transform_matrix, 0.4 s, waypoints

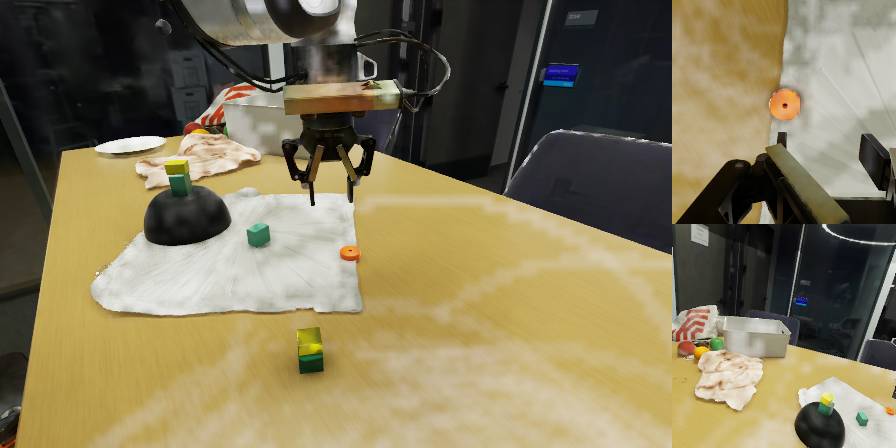R 573 -20 114, 0 -2 -100, -68 73 -2, 57. Camera 161 -338 334, 71 53 -46, 59 -80 -1
matrix: -0.729 -0.685 -0.001 0.573 -0.684 0.729 -0.024 -0.020 0.017 -0.017 -1.000 0.114; gripper: 0.057

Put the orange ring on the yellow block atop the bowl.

matrix: -0.732 -0.681 -0.005 0.589 -0.681 0.732 -0.005 -0.042 0.007 0.000 -1.000 0.084; gripper: 0.056
